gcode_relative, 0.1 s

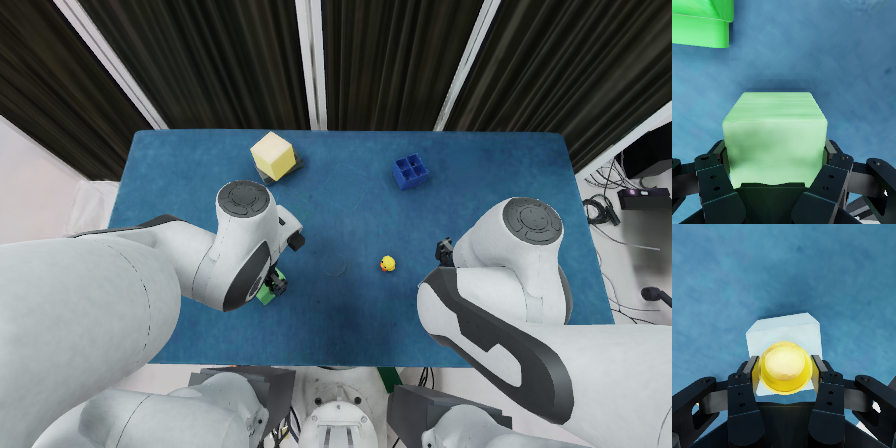R 305 -184 100, -1 0 -100, -80 -60 0, 43. L 270 210 65, -13 10 -99, -61 -80 0, 65. Camera 121 26 826, 36 5 -93, 12 -99 -1

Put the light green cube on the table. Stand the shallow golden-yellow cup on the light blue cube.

T1 G91 G1 X0.0 Y0.0 Z0.0 A0.0 B0.0 C0.0 S3.4
T2 G91 G1 X0.0 Y0.0 Z0.0 A0.0 B0.0 C0.0 S25.2
